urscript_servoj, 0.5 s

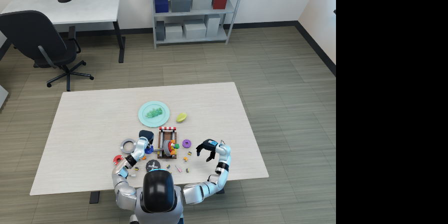R joints -28 -56 -13 36 4 -50 71, 229 -258 149, -63 52 -57, 64 76 -1, 46, tips -56 55 113, -54 110 120, -62 49 36. L joints -57 29 -44 4 47 35 -42, 342 64 130, -16 6 -98, 85 -49 -17, 20, tips 1 68 122, 1 97 129, 42 42 54. Camera -154 -32 1215, 56 -3 -83, -7 -100 -1
servoj([-0.4940, -0.9724, -0.2339, 0.6313, 0.0691, -0.8796, 1.2435]) # right
rq_move(136) # right
set_thumb([-0.056, 0.055, 0.113]) # right
set_index([-0.054, 0.110, 0.120]) # right
set_middle([-0.062, 0.049, 0.036]) # right
servoj([-1.0011, 0.5007, -0.7650, 0.0618, 0.8136, 0.6192, -0.7308]) # left
rq_move(202) # left
set_thumb([0.001, 0.068, 0.122]) # left
set_index([0.001, 0.097, 0.129]) # left
set_middle([0.042, 0.042, 0.054]) # left

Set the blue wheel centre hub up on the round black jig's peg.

rq_move(144) # right
servoj([-0.8056, 0.4865, -0.9286, -0.4001, 1.2091, 1.1675, -0.9344]) # left
rq_move(249) # left
